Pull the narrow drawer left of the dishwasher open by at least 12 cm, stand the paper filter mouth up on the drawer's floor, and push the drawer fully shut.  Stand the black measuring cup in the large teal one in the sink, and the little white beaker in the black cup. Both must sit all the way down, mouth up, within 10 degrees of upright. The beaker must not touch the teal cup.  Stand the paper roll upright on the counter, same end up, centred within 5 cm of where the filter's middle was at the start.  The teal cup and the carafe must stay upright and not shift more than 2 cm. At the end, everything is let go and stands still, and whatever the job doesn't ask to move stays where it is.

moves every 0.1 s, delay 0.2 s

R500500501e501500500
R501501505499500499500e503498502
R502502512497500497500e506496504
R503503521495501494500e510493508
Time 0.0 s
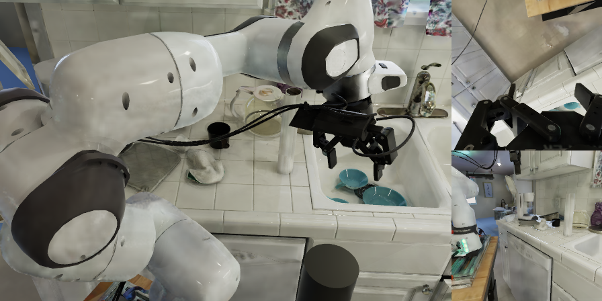C538 R558642404522597489427523564088e448579340

R504503531494501491500e515490511
R505505541493501488500e519488515
R503506550493500486500e522486519
R501508558493499484500e524485523
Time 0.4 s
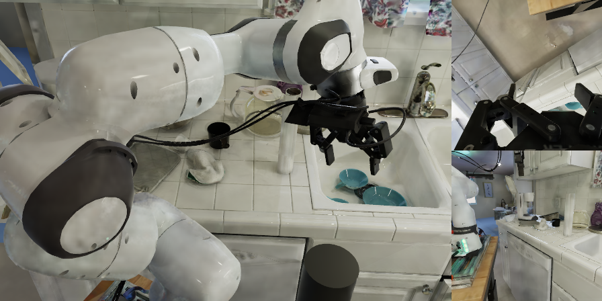C538 R558643408524596486428528563088e449578341

R496510567494498483500e526484527
R490513576496496481500e527484531
R482515585498494480500e527485535
R471518593500491480500e526486539
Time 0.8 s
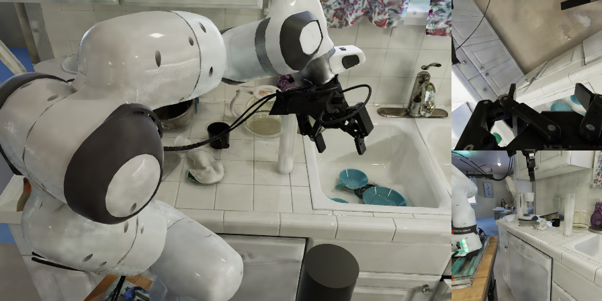C538 R557645426540589480432544559088e456574347

R459522599503489481500e525487543
R445527602506487482500e523489546
R430532604509484484500e521491549
R414537602512482487500e518493551
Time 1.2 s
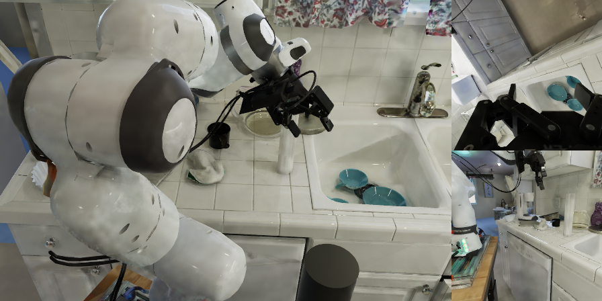C538 R547652453559579485437557552088e462570356

R397543596514480491500e515496552
R425531567510486495500e511498540
R414534560511485498500e508500540
R400538556512482501500e505501541
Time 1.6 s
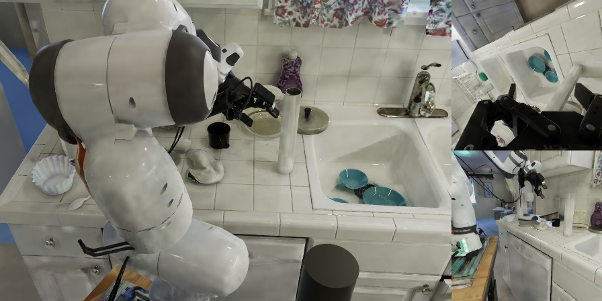C538 R525662478570572503436561546088e467568367

R371547553515478504500e502503545
R399537536510484504500e501503536
R389541525510484507500e499505537
R380542516510482510500e496507538
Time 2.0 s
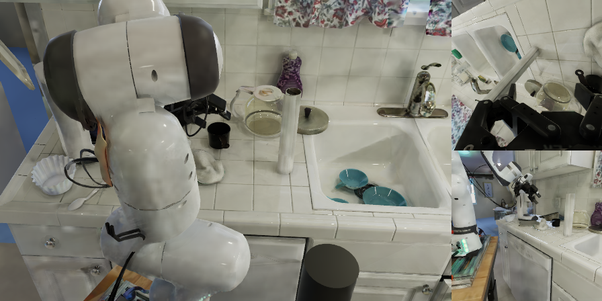C538 R490675496567569527427556539088e468569378

R357548505510479515500e493509541
R391537500507485512500e494507532
R389537488505485514500e493508532
R386536478504485516500e491510532
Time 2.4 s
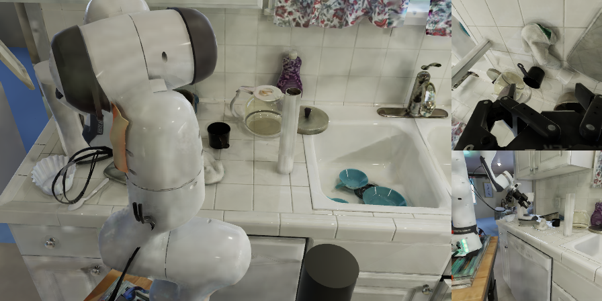C538 R454688499553572545415545528088e467570387

R372539464503483519500e489511533
R404529470502488515500e491509526
R407526462500489515500e490510525
R410523457499489517500e490510523
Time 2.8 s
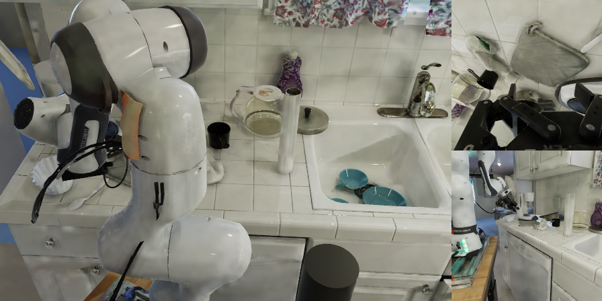C538 R424698493536575555407533516088e465572394

R405523447497488518500e488511523
R409522441496489518500e487511522
R421518443496491516500e488511520
R435513452496493514500e490510517
